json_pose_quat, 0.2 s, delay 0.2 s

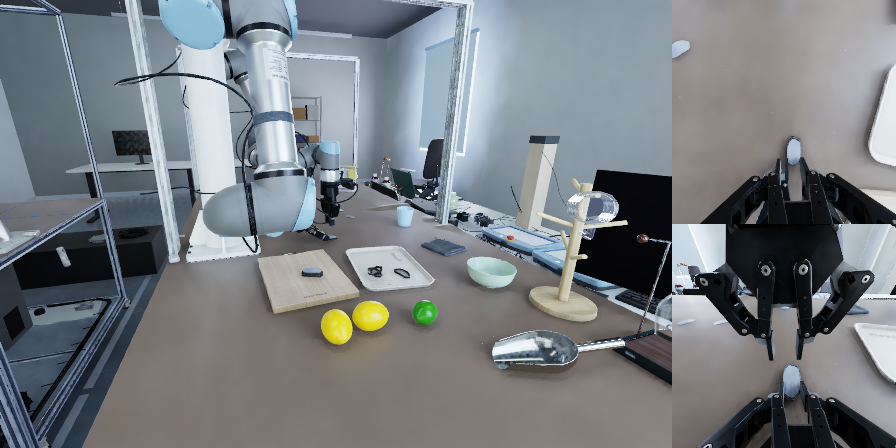R 383 -65 17, 81 12 -57, 14 -99 -1, 29. L 410 -51 74, 0 0 -100, 15 -99 0, 34. Camera 49 -1247 464, 29 91 -31, 95 -31 0
{"right": {"position": [0.383, -0.065, 0.017], "rotation": [0.038, -0.885, -0.061, -0.461], "gripper": 0.029}, "left": {"position": [0.410, -0.051, 0.074], "rotation": [0.001, -0.997, -0.077, 0.001], "gripper": 0.034}}

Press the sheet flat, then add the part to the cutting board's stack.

{"right": {"position": [0.383, -0.067, 0.015], "rotation": [0.037, -0.885, -0.062, -0.460], "gripper": 0.000}, "left": {"position": [0.412, -0.050, 0.078], "rotation": [0.001, -0.997, -0.077, 0.000]}}
